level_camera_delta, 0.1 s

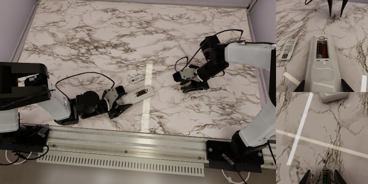R 192 692 335, -53 83 -14, -19 4 98, 35. L -47 703 283, 85 36 39, 42 -1 -91, 51. Camera 716, 0 91 41, 100 0 0

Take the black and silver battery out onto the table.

R470465507504494508501 L500500500500500500459
